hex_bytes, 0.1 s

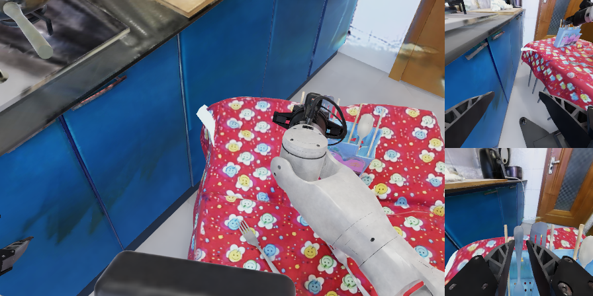R 198 694 637, 25 39 88, 96 1 -28, 23. L -391 697 340, 43 58 69, 85 1 -53, 82. Camera 849, 0 79 61, 100 0 0

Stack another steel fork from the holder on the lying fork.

7FD802814800800800BAB800800800800800800000
